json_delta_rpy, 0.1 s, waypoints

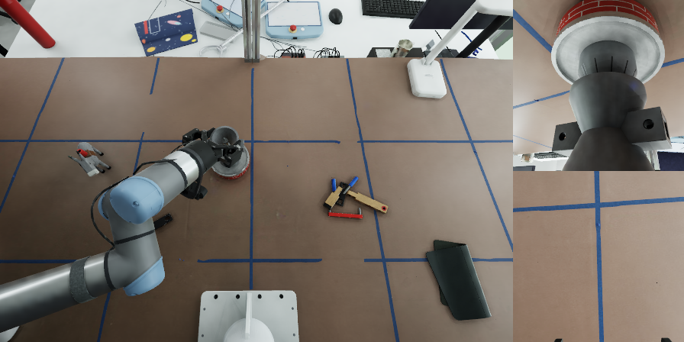R 400 -827 210, 3 9 -100, -5 -99 -9, 88. L 529 62 160, 72 -40 -56, 48 88 -1, 81. Camera 227 -15 696, 35 -1 -94, -1 -100 1

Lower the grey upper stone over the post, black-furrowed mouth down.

{"left": {"position": {"x": 0.0, "y": 0.2, "z": -24.8}, "rotation": {"roll": -0.3, "pitch": 0.3, "yaw": 0.1}, "grip": 0.46}}
